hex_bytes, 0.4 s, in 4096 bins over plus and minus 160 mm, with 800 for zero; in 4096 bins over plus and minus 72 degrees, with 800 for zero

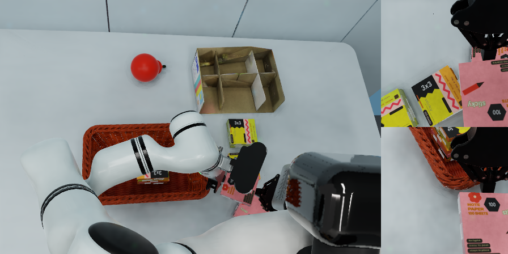R 291 809 195, -36 90 26, 37 -12 92, 0. L 198 810 228, 35 93 7, -36 20 -91, 0. Camera 928, 14 91 40, 99 -15 0

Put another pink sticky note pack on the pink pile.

53B7288387A681B8A3FFF9C1887A2C7C282D8ACFFF
